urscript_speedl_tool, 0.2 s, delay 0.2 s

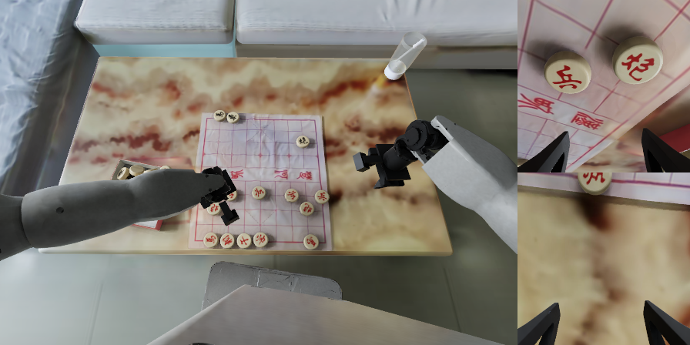R 335 683 268, -14 99 -5, -9 4 100, 67. L -129 742 241, -14 96 25, -86 1 -51, 58. Base. Head 8 68. Camera 822, 0 93 38, 100 0 0

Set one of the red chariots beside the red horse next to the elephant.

speedl(in_tool([0.000, 0.000, 0.000, 0.00, 0.00, 0.00]), a=5) # right
rq_move(62) # right
speedl(in_tool([-0.047, 0.076, 0.004, -0.01, 0.04, -0.15]), a=5) # left
rq_move(87) # left
set_base([0.000, 0.000, 0.00])
set_head([0.00, 0.00])
